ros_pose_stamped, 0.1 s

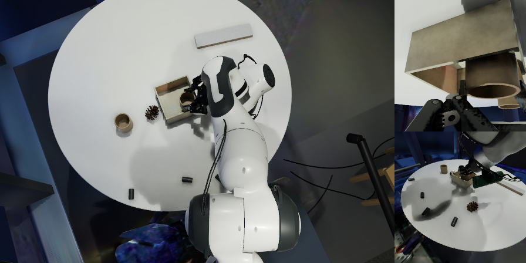R 598 -108 85, 32 62 -71, -89 45 -1, 58. Camera 203 19 1212, 23 -10 -97, -38 -92 0
pose: {position: {x: 0.5977, y: -0.1080, z: 0.0848}, orientation: {x: -0.486, y: 0.788, z: 0.194, w: 0.325}}
gripper: {position: 0.0584}

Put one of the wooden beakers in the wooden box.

pose: {position: {x: 0.5992, y: -0.1097, z: 0.0790}, orientation: {x: -0.486, y: 0.789, z: 0.190, w: 0.324}}
gripper: {position: 0.0179}
